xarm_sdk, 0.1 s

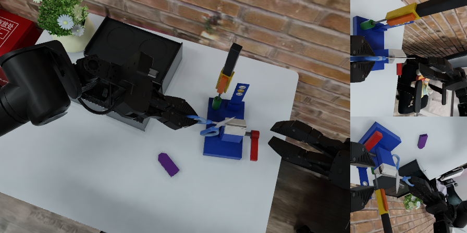R 443 -113 169, 20 91 -37, 43 26 86, 35. L 417 77 147, 20 -80 -56, -97 -24 0, 9. Camera 174 15 771, 35 14 -93, 38 -93 0
right.set_servo_cartesian([443.0, -112.6, 169.4, 113.4, -20.0, 159.3])
right.set_gripper_position(276)
left.set_servo_cartesian([417.2, 76.9, 146.6, 180.0, -55.7, -75.9])
left.set_gripper_position(68)

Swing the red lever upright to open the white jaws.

right.set_servo_cartesian([425.1, -121.1, 132.1, 111.0, -6.0, 164.4])
right.set_gripper_position(254)
left.set_servo_cartesian([417.4, 76.9, 146.7, 180.0, -55.6, -75.9])
left.set_gripper_position(0)
